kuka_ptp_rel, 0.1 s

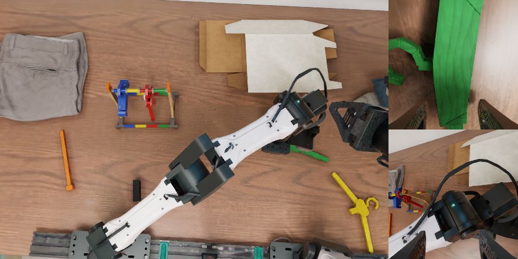R joints -10 66 89 -72 -33 5, 266 -208 376, 64 42 -65, 11 -88 -46, 43. L joints -54 152 136 -74 1 41, 301 -158 20, -1 -1 -100, -100 7 1, 42. Camera 48 39 921, 29 2 -96, 6 -100 0

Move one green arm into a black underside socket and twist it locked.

R: GRIP(44.2)
L: PTP_REL {A1 0.08, A2 -0.35, A3 -0.85, A4 0.38, A5 0.16, A6 0.08}
L: GRIP(41.7)
